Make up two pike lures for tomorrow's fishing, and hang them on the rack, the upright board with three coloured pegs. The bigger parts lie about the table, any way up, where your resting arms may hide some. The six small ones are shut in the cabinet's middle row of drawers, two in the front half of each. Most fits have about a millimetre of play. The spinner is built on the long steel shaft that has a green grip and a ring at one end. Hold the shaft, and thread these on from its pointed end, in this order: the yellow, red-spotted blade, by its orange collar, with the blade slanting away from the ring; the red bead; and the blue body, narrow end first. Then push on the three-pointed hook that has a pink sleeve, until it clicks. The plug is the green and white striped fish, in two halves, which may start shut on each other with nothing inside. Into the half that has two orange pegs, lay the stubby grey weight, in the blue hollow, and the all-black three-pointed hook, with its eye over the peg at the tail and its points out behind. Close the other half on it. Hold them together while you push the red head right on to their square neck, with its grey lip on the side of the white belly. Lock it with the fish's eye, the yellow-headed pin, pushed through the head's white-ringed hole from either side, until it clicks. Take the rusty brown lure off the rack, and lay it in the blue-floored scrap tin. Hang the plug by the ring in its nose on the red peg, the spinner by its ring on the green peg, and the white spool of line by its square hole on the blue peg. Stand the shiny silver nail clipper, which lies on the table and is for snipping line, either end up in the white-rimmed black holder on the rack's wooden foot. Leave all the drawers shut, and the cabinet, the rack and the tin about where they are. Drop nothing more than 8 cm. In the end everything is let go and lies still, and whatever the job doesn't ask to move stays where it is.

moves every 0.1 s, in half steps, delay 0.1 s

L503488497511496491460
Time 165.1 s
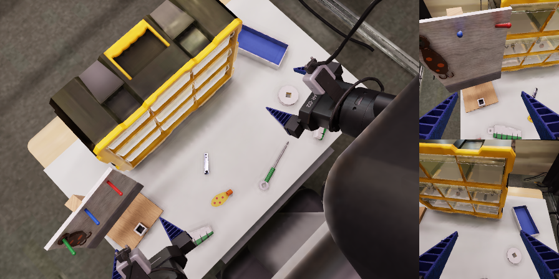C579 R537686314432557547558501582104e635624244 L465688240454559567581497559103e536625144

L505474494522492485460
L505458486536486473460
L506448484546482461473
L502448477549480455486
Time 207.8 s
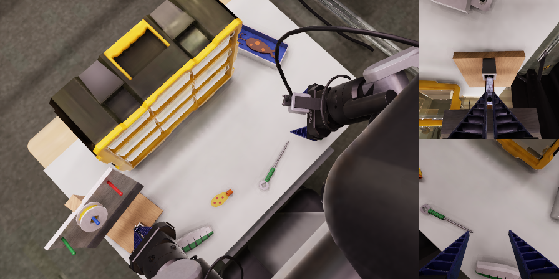C579 R552729308449586503506500600066e629617314 L457732240457584533439500421010e453629186

L503510497
L503512497
L501512499
L503512497
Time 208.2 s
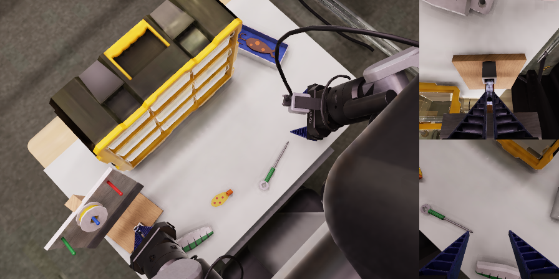C579 R552729308449586503506500600066e629617314 L457734240457584533439500421010e454630186

L503508497
L501504496
hold
hold
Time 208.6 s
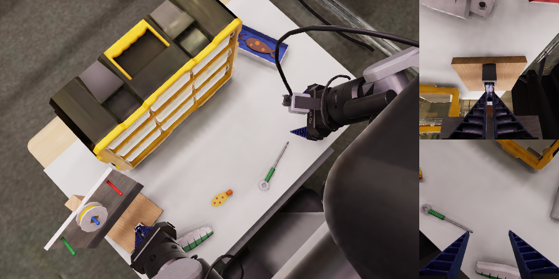C579 R552729308449586503506500600066e629617314 L458735240457584533439500421010e455630186

hold
R503500503504486501466 L500502497499500499514
R509500505510472504466 L500500497500500500512
R535498521519454503478 L500500500500500500509
R558496531523438505495
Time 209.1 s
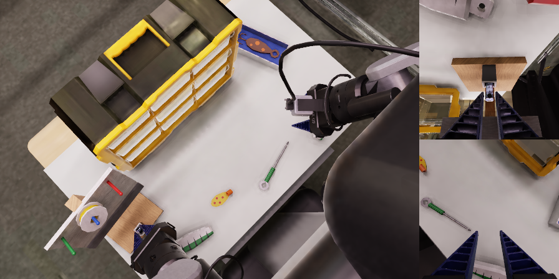C579 R554729309446584500490494599036e629614315 L458735239457584533439500421021e455630186

R586500549527434506500 L507488493
R602504555527432506500 L514476488
R610514557526432505500 L519470488
R606520562527432506500 L522470488
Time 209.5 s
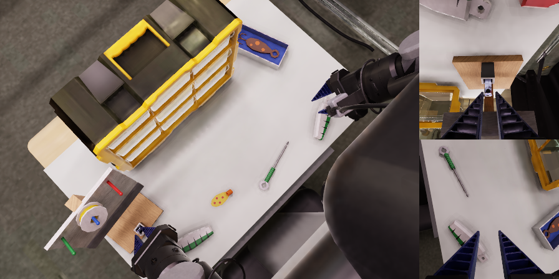C579 R570729317445582487444475579033e632607317 L459732238457584533439500420021e454629185

R584538550527436506500 L514484491
R561552540526438505500 L507496498
R526550521520452505500
R508542515517468502500
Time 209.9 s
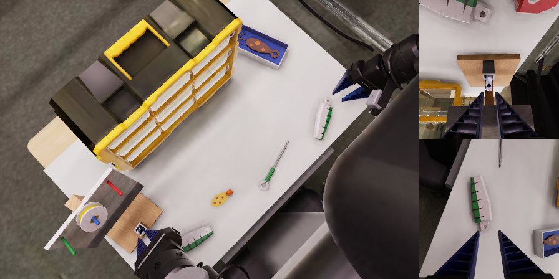C579 R585737325449583476416460537033e631614314 L461729237457584533439500421021e453628184

R499524504507484501500
R499506504
hold
hold
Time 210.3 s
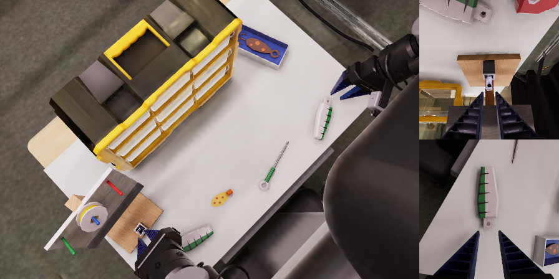C579 R586741326451584475413457526033e628619313 L461729237457584533439500421021e453628184

hold
R494510497
R490520496
R490520496499502499500
R494512497
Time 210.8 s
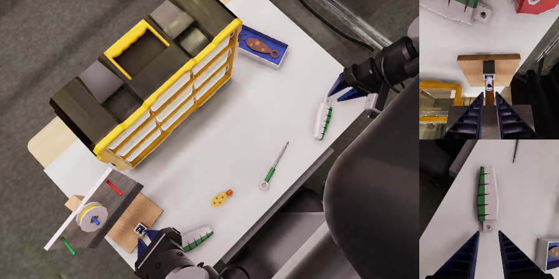C579 R584743325451584475413458527033e626621312 L461729237457584533439500421021e453628184

R494510497
R497512497
R496512499
R496510499
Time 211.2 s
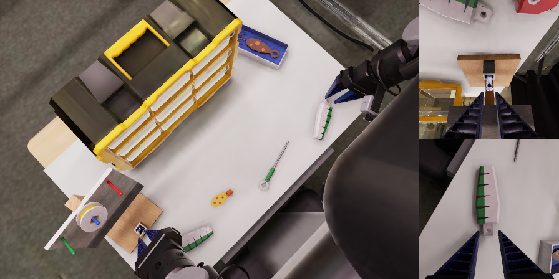C579 R583745325452584475413458527033e625623312 L461729237457584533439500421021e453628184

R494510497
R496510499
R499506499
hold
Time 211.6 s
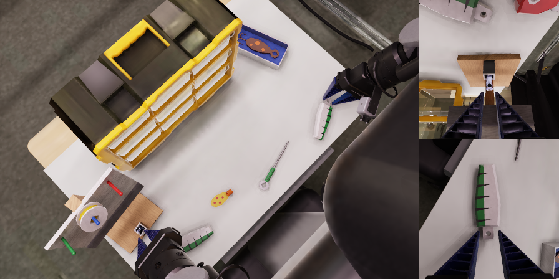C579 R582747324452584475413458527033e623625312 L461729237457584533439500421021e453628184

hold
hold
R500500500500498500467
R500500500500500500467
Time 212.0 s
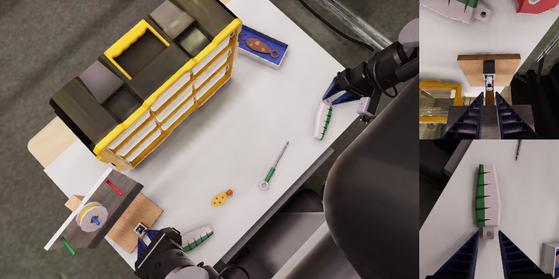C579 R582747324452584475413458527026e623625312 L461729237457584533439500421021e453628184

R500500500500500500482
R500500500500500500483
R500500500500500500483
R500500500500500500483
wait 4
R499478499 L500500500500500500533
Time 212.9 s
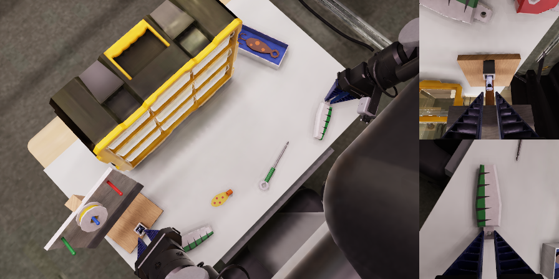C579 R582747324452584475413458527018e623625312 L461729237457584533439500421021e453628184

R499456499 L500500500500500500533
R485440505476522502490 L500500500500500500520
R469434507455546505490
R461430513449552502490
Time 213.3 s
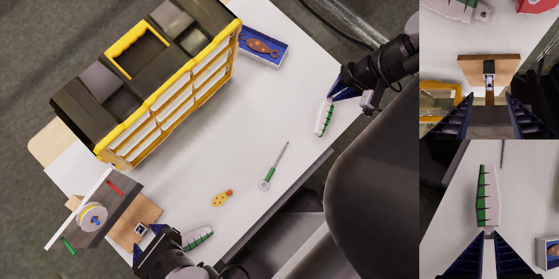C579 R580738325448580471418462543018e626618315 L461729237457584533439500421053e453628184

R460428502445552501490
R451424491442552501490
R450424481439552498490
R445424471439550496490 L503480500502500491500
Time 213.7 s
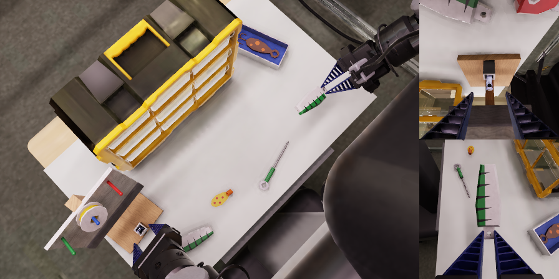C579 R571722324434566464445490583018e626613319 L461729237457584533439500421054e453627183

R443426464437548494490 L506460503506502481500
R443428453435546494490 L521436516511504467500
R444432449433546493490 L538422524514504456500
R445436444432544492490 L557418541518504451500
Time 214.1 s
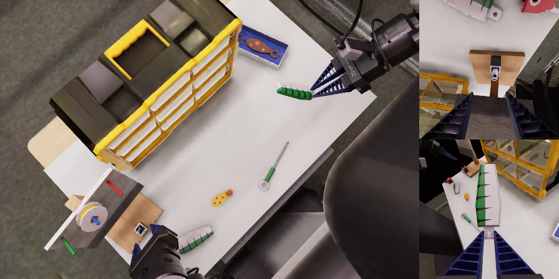C579 R559707317423552463480536591018e627606321 L464720238474589538439516422054e447616179

R448440439430544490490 L574424549518502448500
R452448437430542490490 L588436558518502448500
R456454435427538490490 L593444564518502451500
R463462437425536491490 L601456565516500450500
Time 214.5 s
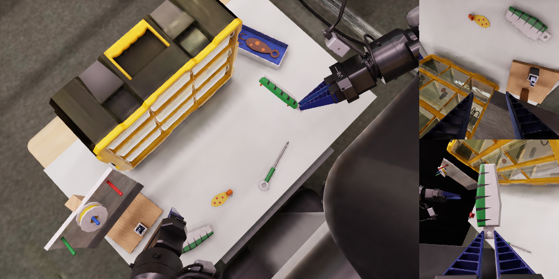C579 R548695305414539467512578561018e629604321 L481705248509587549451547427054e443603175

R468470438425536491490 L602464566516500450500
R479482440423534489490 L601474568515500451500
R485490443422532491490 L602482566515498451500
R496502451425530493490 L599488566516498450500
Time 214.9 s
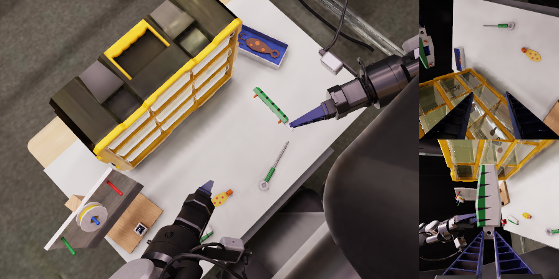C579 R542690293408528471528596503018e630608318 L504697263539570559473570434054e444609179

R507514457430526493490 L595494565516496447500
R513520471446520494490 L582500562516496447500
R512518481460514496490 L573504556515496448500
R507512493480508498490 L553512546512496451500
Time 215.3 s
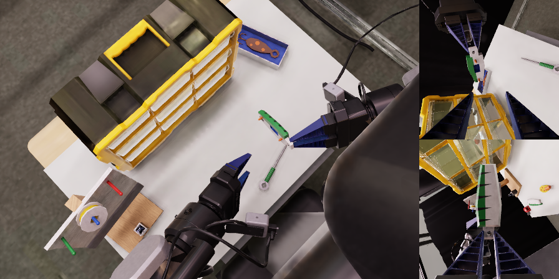C579 R543692285405519477528585455018e629617313 L525694277562541567505583444054e453627182

R503504500 L541514538512496451500
L530522535505496474500
L529524537500498494500
L519510523
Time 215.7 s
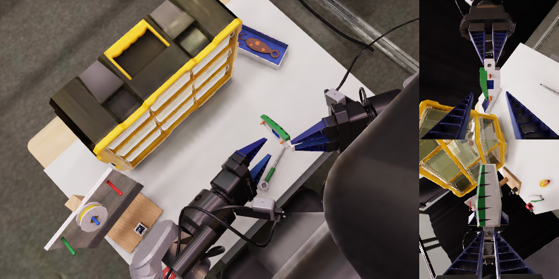C579 R543693284404519478528582450018e629619312 L534696286569519570527582450054e464639187

L505506507
L499504499
hold
hold
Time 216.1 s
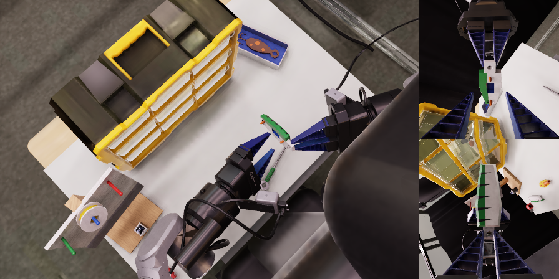C579 R543693285404518478527582450018e629619312 L535697288569519570528582450054e466641190

L507506507
L515508514497500500500
L516508515
L509504508
L506506505
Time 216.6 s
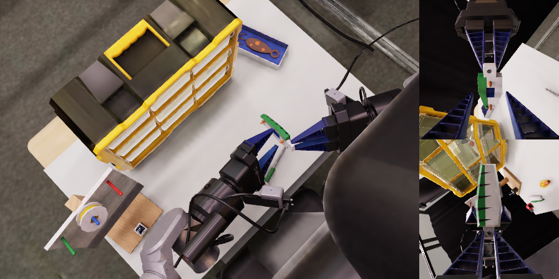C579 R543693285404518478527582450018e629619312 L538698290569520570528582450054e467642192

L507506507
L509506508
L507506507
L507506507
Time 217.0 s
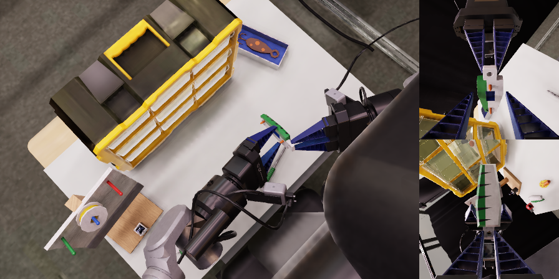C579 R543693285404518478527582450018e629619312 L539698292569520570528582450054e468643194

L507506507
L504504504
L500504500
hold
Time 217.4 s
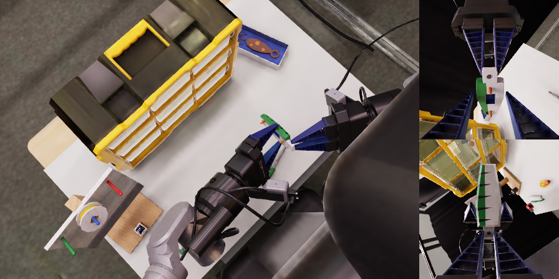C579 R543693285404518478527582450018e629619312 L540699293569520570528582450054e469643195

hold
hold
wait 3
L501500499499500499460
L500500500499500499460
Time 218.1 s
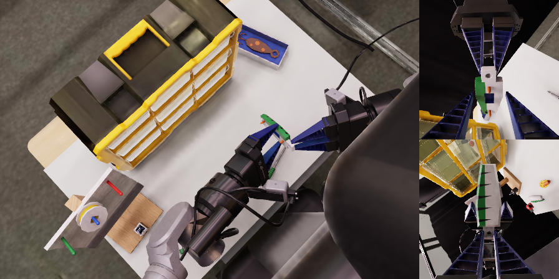C579 R543693285404519478527582450018e629619312 L540699293569520570528582449048e469643195

L500500500500500500460
L500500500500500500460
L500500500500500500460
hold
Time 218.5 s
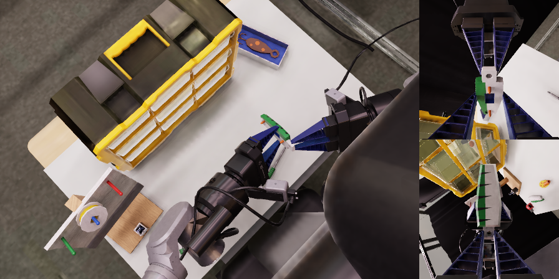C579 R543693285404519478527582450018e629619312 L540699293569520570528581449041e469643195

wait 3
R500500500500500500514
R500500500500500500509
R500500500500500500506
R501502499
R501502499
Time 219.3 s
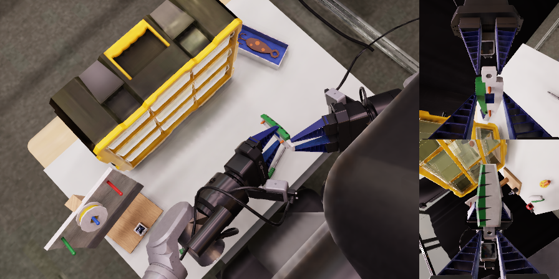C579 R543693285404518478527582450026e629619312 L540699293569520570528581449041e469643195

R499500499
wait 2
R523496505
R547492511
R570490521517496494500 L503476497490498488490
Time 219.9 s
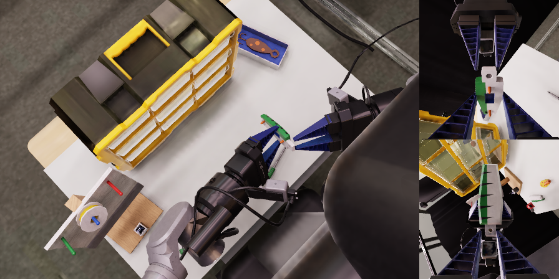C579 R546691286404518478527582450026e630616312 L540699293569520570528581449041e468643195

R578484525529494489500 L505450491478496474490
R574474538545492484500 L508416485461494459490
R568472544559490480500 L509400481447492446490
R542492531547492484500 L506408478441492440490
